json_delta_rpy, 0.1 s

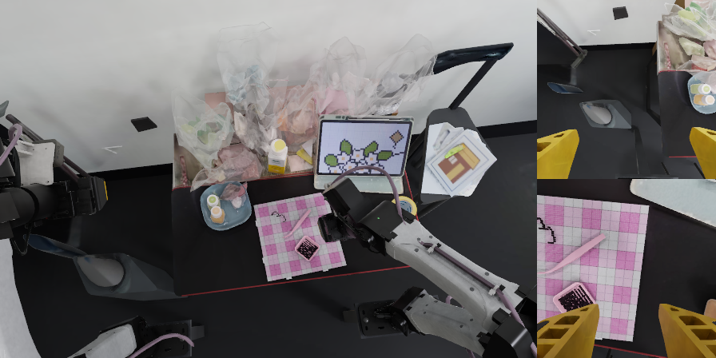R 227 -179 91, 30 8 -95, 21 -98 -2, 50. L 276 361 313, 47 2 -88, 2 -100 -1, 94. Camera 29 0 882, 39 -2 -92, -9 -100 -1

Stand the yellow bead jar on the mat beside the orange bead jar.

{"right": {"position": {"x": 1.8, "y": 13.4, "z": 0.2}, "rotation": {"roll": 0.1, "pitch": 0.0, "yaw": 1.5}}}
